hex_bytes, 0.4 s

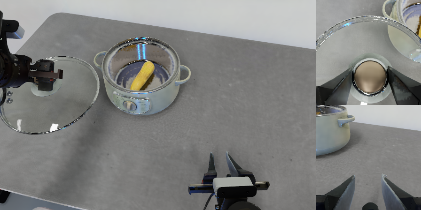R 149 503 184, -2 27 96, 100 -2 2, 33. L -261 369 323, 6 81 58, 99 0 -10, 46. Camera 604, 0 83 56, 100 0 0

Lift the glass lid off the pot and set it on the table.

7FE80D7F78057F37FB9B363C69E86888580E744FFF
